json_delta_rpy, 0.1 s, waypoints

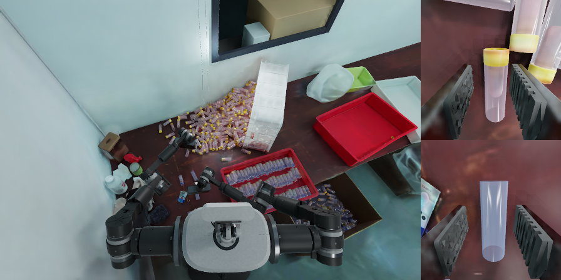R 344 146 36, 11 17 -98, 18 -97 -15, 39. L 675 223 36, 9 -2 -100, -20 -98 0, 30. Camera -93 48 1462, 51 0 -86, -2 -100 -1

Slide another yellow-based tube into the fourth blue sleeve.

{"right": {"position": {"x": 0.9, "y": 1.3, "z": -12.8}, "rotation": {"roll": -0.7, "pitch": -0.1, "yaw": 0.0}}, "left": {"position": {"x": 0.5, "y": -0.3, "z": -14.2}, "rotation": {"roll": 0.2, "pitch": 0.6, "yaw": 0.1}}}
